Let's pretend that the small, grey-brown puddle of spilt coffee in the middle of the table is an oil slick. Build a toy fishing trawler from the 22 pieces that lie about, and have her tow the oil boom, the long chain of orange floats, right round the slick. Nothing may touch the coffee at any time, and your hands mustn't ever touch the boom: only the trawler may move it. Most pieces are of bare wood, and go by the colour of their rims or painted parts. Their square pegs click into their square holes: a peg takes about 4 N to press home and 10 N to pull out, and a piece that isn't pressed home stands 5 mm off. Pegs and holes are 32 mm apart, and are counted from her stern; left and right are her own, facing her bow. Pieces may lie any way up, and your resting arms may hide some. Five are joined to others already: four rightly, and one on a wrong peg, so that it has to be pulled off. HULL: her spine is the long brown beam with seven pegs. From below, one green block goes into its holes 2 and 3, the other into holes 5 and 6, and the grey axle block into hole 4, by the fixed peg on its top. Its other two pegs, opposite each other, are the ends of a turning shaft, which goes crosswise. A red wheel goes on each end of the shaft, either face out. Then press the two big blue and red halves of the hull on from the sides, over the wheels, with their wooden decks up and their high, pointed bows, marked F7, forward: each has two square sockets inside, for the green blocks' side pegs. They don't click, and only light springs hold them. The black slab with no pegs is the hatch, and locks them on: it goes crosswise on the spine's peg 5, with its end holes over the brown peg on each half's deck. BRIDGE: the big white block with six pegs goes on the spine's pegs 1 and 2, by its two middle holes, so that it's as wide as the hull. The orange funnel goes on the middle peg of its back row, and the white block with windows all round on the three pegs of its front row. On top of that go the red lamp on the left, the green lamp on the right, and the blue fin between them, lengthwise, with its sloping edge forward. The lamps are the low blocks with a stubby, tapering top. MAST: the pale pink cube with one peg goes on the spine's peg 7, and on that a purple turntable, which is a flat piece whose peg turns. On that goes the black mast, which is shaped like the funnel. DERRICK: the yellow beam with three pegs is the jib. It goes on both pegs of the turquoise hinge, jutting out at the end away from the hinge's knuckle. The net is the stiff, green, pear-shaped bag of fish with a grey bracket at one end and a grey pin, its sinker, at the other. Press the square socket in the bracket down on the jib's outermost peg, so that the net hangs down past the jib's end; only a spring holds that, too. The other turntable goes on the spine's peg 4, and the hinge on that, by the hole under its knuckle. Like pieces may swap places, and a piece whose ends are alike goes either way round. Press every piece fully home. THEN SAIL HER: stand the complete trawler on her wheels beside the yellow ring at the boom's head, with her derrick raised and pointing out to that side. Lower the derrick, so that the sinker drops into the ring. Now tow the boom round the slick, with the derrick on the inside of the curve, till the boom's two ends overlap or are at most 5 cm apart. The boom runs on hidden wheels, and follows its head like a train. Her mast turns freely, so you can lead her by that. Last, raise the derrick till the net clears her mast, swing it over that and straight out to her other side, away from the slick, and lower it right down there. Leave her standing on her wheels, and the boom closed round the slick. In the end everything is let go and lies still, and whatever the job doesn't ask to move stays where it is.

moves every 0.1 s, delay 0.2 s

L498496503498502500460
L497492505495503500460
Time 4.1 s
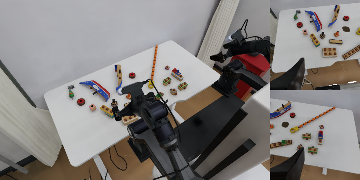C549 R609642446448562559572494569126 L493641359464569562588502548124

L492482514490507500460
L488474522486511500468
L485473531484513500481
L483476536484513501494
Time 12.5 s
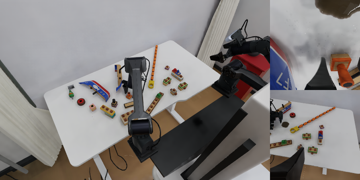C549 R609642446448562559572494569126 L488728437485597480582501443059

L496502494498499500460
L497501495498500500460
L498501496499500500471
L499501496499500500471
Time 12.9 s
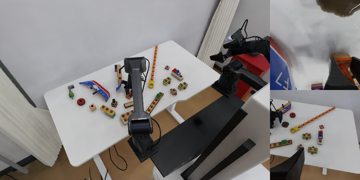C549 R609642446448562559572494569126 L487728436485597480582500443030

L499500496499500500471
L499500497
L499501497
L500500498
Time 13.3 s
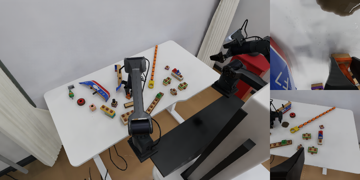C549 R609642446448562559572494569126 L487728436485597479582500443030

L500500498
hold
L500493498
L500485499
L499473490500503502490
L499462484501507503490
L500465477502511504490
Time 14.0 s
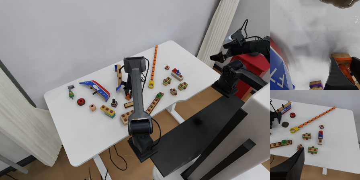C549 R609642446448562559572494569126 L487727433485596477582499443030

L501475474504514504490
L503484479505513503490
L505487479506513501490
L507486478506513500490
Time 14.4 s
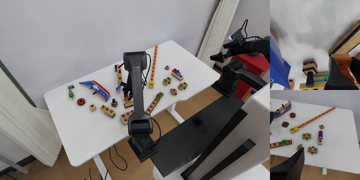C549 R609642446448562559572494569126 L485719422480595474577499437030

L508487476505513500490
L509488475505513499490
L510488474505513498490
L510489474505513497490
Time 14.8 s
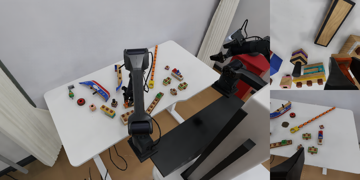C549 R609642446448562559572494569126 L486715408476595478566500425030

L509492488505509498490
L509495492505508498490
L509497493505507497490
L509497491504507497490
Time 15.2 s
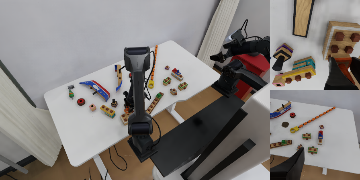C549 R609642446448562559572494569126 L488713396476595481557498418030

L508498492504506497490
L508498496504505498490
L507498501505504498490
L506500505504503499490
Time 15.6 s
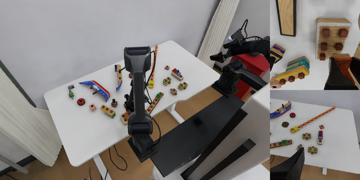C549 R609642446448562559572494569126 L489712390477596482552497415030

L506503509504502499490
L506505510504501499490
L506508509504501498490
L505509507503502498490
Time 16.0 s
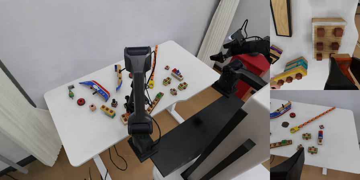C549 R609642446448562559572494569126 L489713388477596484550498413030

L505507507503501499490
L504504507
L504502507
L504501507
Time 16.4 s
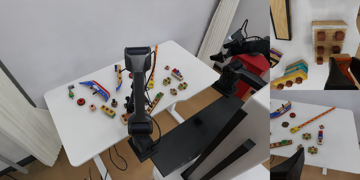C549 R609642446448562559572494569126 L490715389477596486549498413030

L505501507
L505501507
L504501506
L503500505
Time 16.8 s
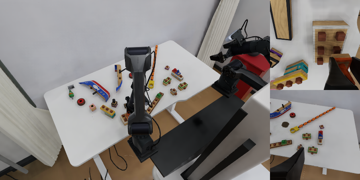C549 R609642446448562559572494569126 L490715389477596486549499413030

L501500503
hold
hold
hold
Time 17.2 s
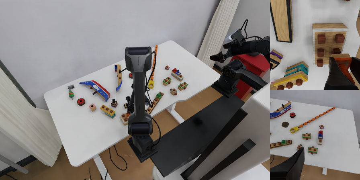C549 R609642446448562559572494569126 L491715389478597487549499413030

L501502501
L503505501501501499490
L503506502
L503504502
L501501500
hold
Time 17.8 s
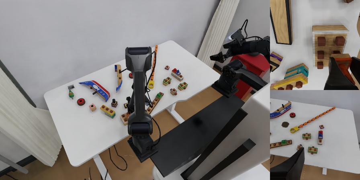C549 R609642446448562559572494569126 L491717389479597488548500412030

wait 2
L500500500
L501500501
L501501501
L500502501
L500502501
L499503501
L499503502
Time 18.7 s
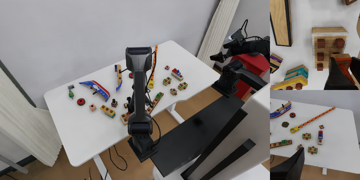C549 R609642446448562559572494569126 L492717389479597488548499412030

L499505502
L499504501
L499504500
L499504500
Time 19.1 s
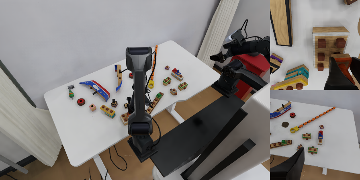C549 R609642446448562559572494569126 L491717390478597488548500412030

L499504500
L498502501
L498501502
L498500502
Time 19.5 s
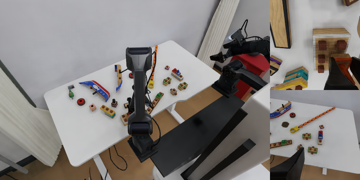C549 R609642446448562559572494569126 L492718389479597488547499412030

L499500501
hold
hold
hold
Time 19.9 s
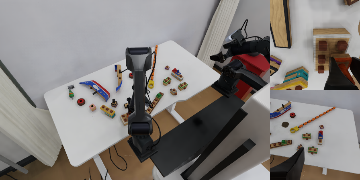C549 R609642446448562559572494569126 L492719389479597488548499412030

L500503500
L501505500
L502507500
L502506500
L502504500
L502503499
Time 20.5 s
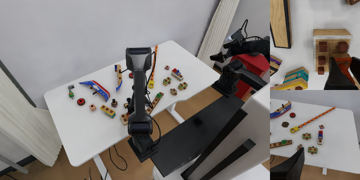C549 R609642446448562559572494569126 L491720390478597488548500413030

L502502499
L502502499
L502501499
L502501499
L502502499
L502502499
L502501499
L502501499
L502502499
L502502499
L501500500
L500499500
L500500500500500499514
L500500500500500499507
L501500500500501499505
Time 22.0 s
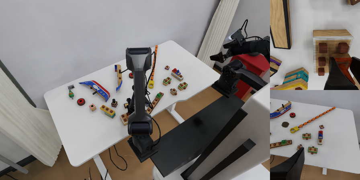C549 R609642446448562559572494569126 L491720390478597488549500413030

hold
hold
hold
hold
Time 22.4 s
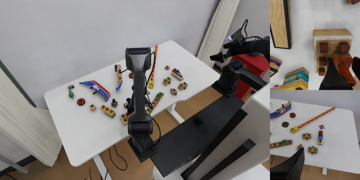C549 R609642446448562559572494569126 L491720390478597488548500412038

hold
hold
hold
hold
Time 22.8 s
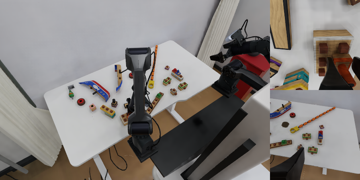C549 R609642446448562559572494569126 L491720390479597488548500412038

R495499500497499501460 L502491501
R491498500494499502460 L504483502
R482495500488498504460 L509471502504498499505
R474492500484498506466 L513463500507496498505
R476491501486498506479 L511469498506496498500
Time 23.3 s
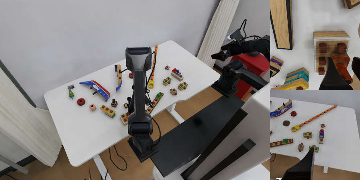C549 R608643446448564557572496570092 L492719391480597489548500412038

R472491502484499506493 L514475494508494495500
R467491502481499506500 L517477493512492493500
R461492503478500506500 L522478495515490490500
R459494504476502506500 L525479500518489487500
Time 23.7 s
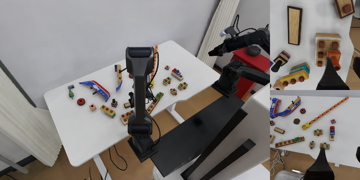C549 R599642445444572541569513571058 L497707392485599499553507415042

R458497505476504505500 L527482505517489486500
R457499505476505504500 L528483510517488485500
R457503506476506503500 L530486518515488483500
R457505506476507503500 L532487524515488482500
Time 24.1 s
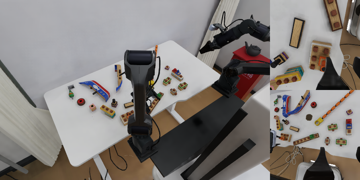C549 R587641446442579521569535563058 L505701392497599515563514424042

R461507504478507502500 L531493531512489483500
R465508504481507501500 L529497535509490485500
R469508504483506500500 L528501538507491486500
R471510504485506500500 L528508538506492486500
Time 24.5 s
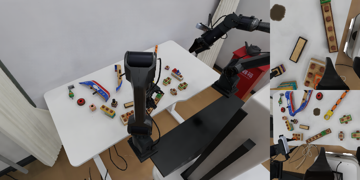C549 R574644447443582503573549547058 L514698399511595531574512434042

R471511503485507499500 L527514536505493487500
R471513503485507499500 L527517536504494487500
R479508502490506499500 L519512526503496491500
R479511502490506499500 L514519519503497493500
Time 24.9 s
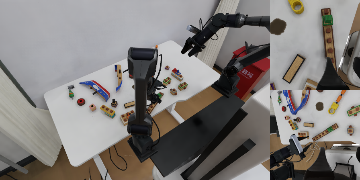C549 R566649447445583492578554532058 L523702410521590537581505441042

R477514502488507498500 L511529514502497495500
R474517502486508497500 L510535514503498495500
R472522501485509496500 L505530511503498497500
R470527500484511495500 L502524508503499499500
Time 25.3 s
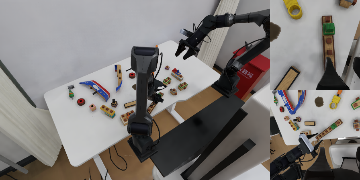C549 R559654447448584484582555519058 L527710416526588539584499445042

R475523500487509496500 L499516506
R477525500487510495500 L499508505
R476529499487510494500 L500502505
R479527498488510494500 L500500505
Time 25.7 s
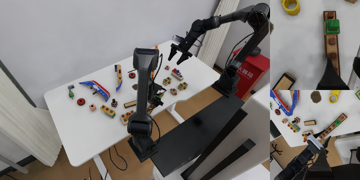C549 R552662447451584476586551504058 L528718417527587540584499446042

R480530497489510493500 L500500505
R481533496488511493500 L500500504
R483532496489510493500 L500500504
R484534496489511492500 L499500503
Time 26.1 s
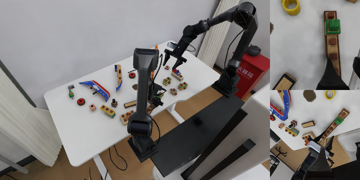C549 R545673446456584469590542487058 L528718417527587541584499446042

R485536495490511491500 L499500502
R487536494490511491500
R489537493491511491500
R491539492491511490500
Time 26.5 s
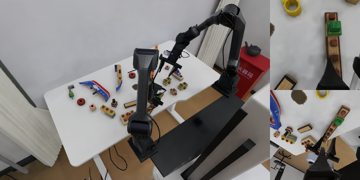C549 R541686444461585464591530473058 L528718418527587542584499446042

R493539491491511490500
R495538491492511490500
R497534492494510491500
R498528493495508493500
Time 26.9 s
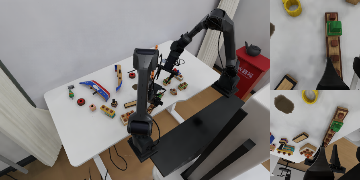C549 R539699441467586461590517461058 L528718418527587542584499446042

R498523494496507494500
R498518496497506495500
R498512497497504497500
R498510497498503497500
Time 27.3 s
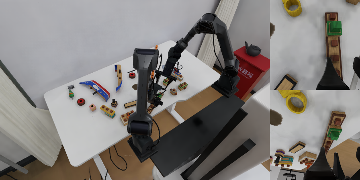C549 R539708439472587459588507453058 L528718418527587542584499446042

R499509497498503498500
R499509497498503498500
R500509497498503498500
R500509497498503497500
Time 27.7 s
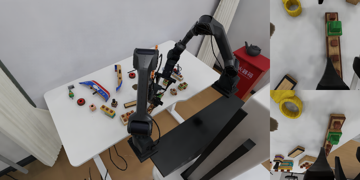C549 R539712438473587459587503450058 L528718418527587542584499446042

R499509497498503497500
R499506498499503498500
R499503499
hold
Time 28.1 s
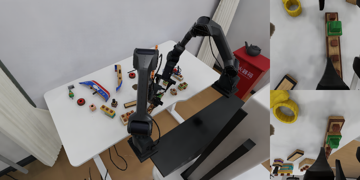C549 R540714437475587458586500448058 L528718418527587542584499446042

hold
hold
hold
R497507495 L502506503
R495513492 L504512507
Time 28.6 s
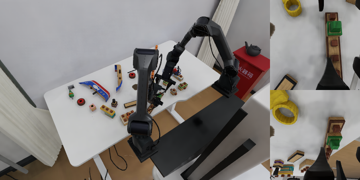C549 R540715437475587459585500448058 L528718418527587542584499446042

R494517490 L506516509
R494516491 L506516509
R494514493 L507514508
R494511494 L506511506
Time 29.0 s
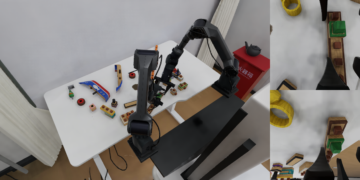C549 R539719434475587458584498446058 L528722420527587541584499446042

R495509496 L506509505
R496508496 L505507504
R496507497 L505507504
R497507497 L505507503
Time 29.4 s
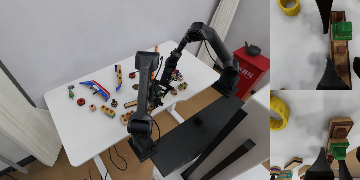C549 R537722432475587458584498446058 L529726422527587541584499446042

R497507497 L505507503
R497505498 L504505502
R498503499 L503502501
L503500500
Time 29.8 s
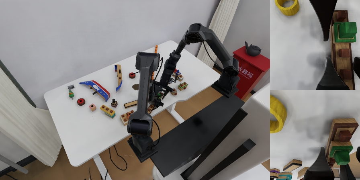C549 R536725431475587458584498446058 L530729423527587541584499446042

L503500500
R499500500500499501460 L503500500501500501460
R499500500500499501460 L502500500501500501460
R500500500500499501460 L502499500501500500470
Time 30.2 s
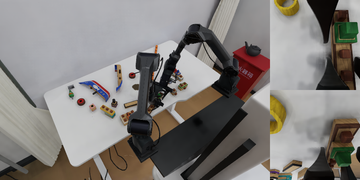C549 R536726431475587458584498446051 L531729423527587541584499446037

R501500499499499501470 L501500500500500500470
R501500499499499501470 L501500500500500500470
R501500499500499500470
hold
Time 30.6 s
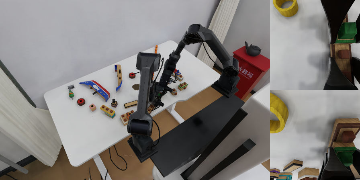C549 R536726431474587459584500446031 L531729423527587542584500446031

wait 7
L499502496499500500490
L498505493497500501490
R499498499499500501490 L497507490496500501490
R497496499 L497509487495500502490
R497496499 L496509487494500502490
R496494499498500502490 L496509487495500502490
R495491498 L496509487495500502490
R495491498 L497509487495500502490
R495488498 L497509487495500502490
R495485498 L496509487495500501490
R495486498 L496509487494500501490
